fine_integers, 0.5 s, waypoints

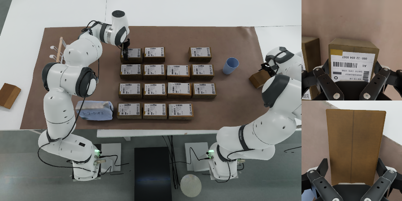R 452 -710 45, 21 12 -97, -86 -45 -24, 88. L 638 183 38, -4 -1 -100, 100 7 -4, 86. Camera -140 10 1135, 37 1 -93, -1 -100 -1
45158,-71010,4542,-25016,15172,-1797,8840,63848,18256,3770,-21317,-22785,494,8597

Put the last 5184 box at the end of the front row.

46139,-71718,2992,-26566,16263,-197,8840,64649,18005,2955,-21244,-22985,343,4651
